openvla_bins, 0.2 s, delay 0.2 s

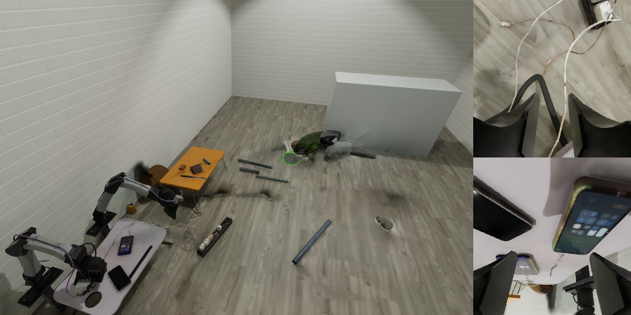R -778 638 1333, -1 75 67, -99 7 -10, 86. L -454 425 1731, 52 65 56, 51 28 -81, 34. Camera 1611, 0 -83 -56

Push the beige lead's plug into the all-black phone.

150 134 130 129 103 113 255 133 135 146 133 105 112 100
